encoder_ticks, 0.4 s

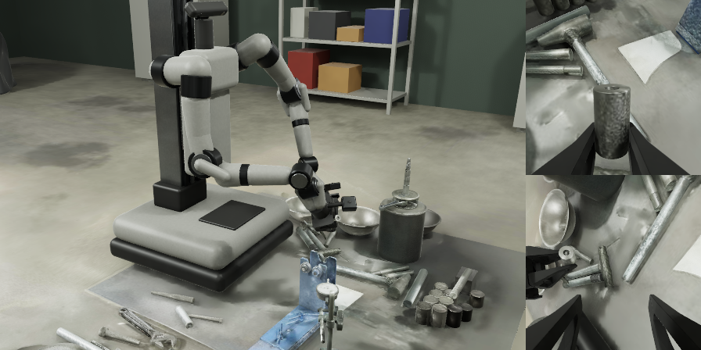R joints -2 7 -18 -95 14 72 -34, 479 32 244, 7 72 -69, 44 -65 -62, 53. L joints -22 50 -77 -73 47 -23 1, 415 199 166, 64 -45 -62, -56 -83 2, 25. Torso joints 129. Base. Camera 1064 -1358 947, -48 80 -34, 86 52 0
2021,2126,1845,962,2210,2869,1659,53,1794,2618,1175,1216,2588,1783,2064,25,129,0,0,2048

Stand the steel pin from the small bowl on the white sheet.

1944,2094,1793,1125,2223,2808,1605,54,1775,2542,1202,1308,2461,1749,1990,0,129,0,0,2048
